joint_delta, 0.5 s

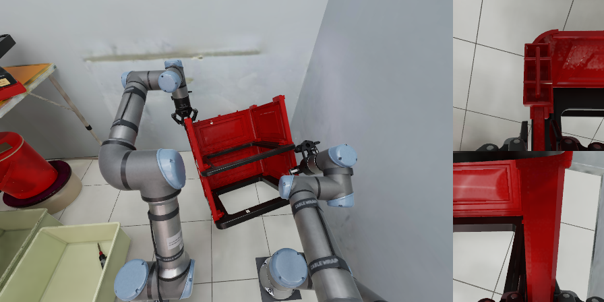R joints -97 -60 -132 -50 101 -21, 370 -395 365, 47 14 -87, 28 -96 0, 26. L joints -91 -120 -47 -114 87 -17, 639 111 445, -19 -5 -98, 28 -96 0, 26. Camera -129 -55 1062, 68 -3 -73, -6 -100 -1

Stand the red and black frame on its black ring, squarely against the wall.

R470493410674526519474 L469518499562523496474
